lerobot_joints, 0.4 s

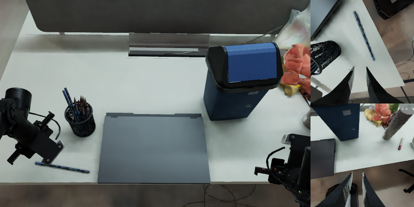R joints -9 54 51 -43 0 0, 280 -338 199, 66 -10 -74, -14 -99 1, 24. L joints 6 98 78 -61 5 129, 344 337 97, 14 -8 -99, -84 51 -16, 28. Camera -4 -2 856, 57 0 -82, 5 -100 3
{"right_j1.pos": -9.3, "right_j2.pos": 54.2, "right_j3.pos": 51.2, "right_j4.pos": -43.3, "right_j5.pos": 0.2, "right_j6.pos": 0.1, "right_grip.pos": 27, "left_j1.pos": 5.8, "left_j2.pos": 98.3, "left_j3.pos": 77.6, "left_j4.pos": -60.9, "left_j5.pos": 4.7, "left_j6.pos": 128.9, "left_grip.pos": 32}

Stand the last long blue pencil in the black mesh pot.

{"right_j1.pos": -9.3, "right_j2.pos": 54.2, "right_j3.pos": 51.2, "right_j4.pos": -43.3, "right_j5.pos": 0.2, "right_j6.pos": 0.1, "right_grip.pos": 28, "left_j1.pos": 15.7, "left_j2.pos": 108.9, "left_j3.pos": 76.1, "left_j4.pos": -64.3, "left_j5.pos": 17.7, "left_j6.pos": 115.0, "left_grip.pos": 32}
